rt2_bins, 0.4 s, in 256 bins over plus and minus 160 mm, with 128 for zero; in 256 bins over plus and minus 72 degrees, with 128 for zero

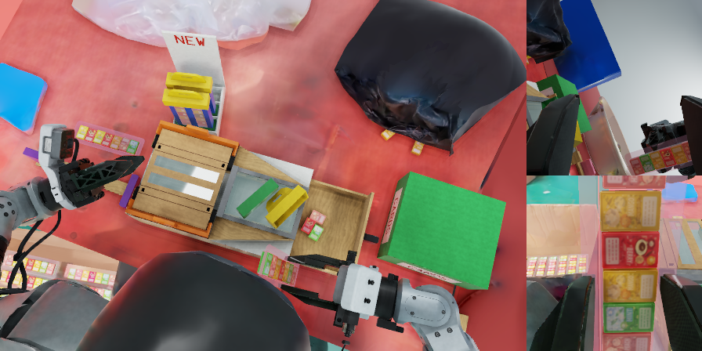R 144 -25 212, -22 96 -19, 97 22 -1, 29. L 176 239 202, 71 -68 18, -37 -15 92, 49. Camera 115 -1 788, 22 11 -97, 46 -89 0

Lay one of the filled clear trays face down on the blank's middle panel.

0 138 148 154 153 133 128 198 122 70 164 147 78 115 101
